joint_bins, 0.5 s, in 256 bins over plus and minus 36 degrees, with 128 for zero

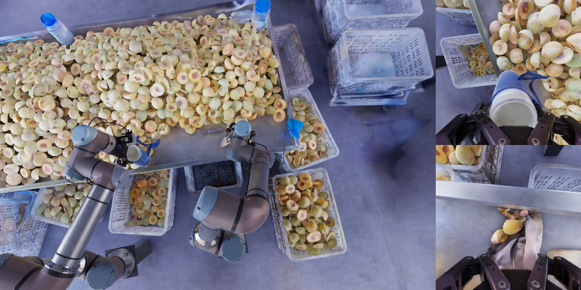R joints 60 -67 113 -141 -95 -35, 547 -491 17, 5 -12 -99, -9 99 -12, 70. L joints 60 -81 89 -101 -104 82, 522 78 272, -10 -24 -97, 93 -37 0, 83. Camera 248 -282 1354, 21 -4 -98, -19 -98 0

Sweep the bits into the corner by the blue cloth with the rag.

119 131 123 129 129 119 203 120 135 121 128 128 124 124
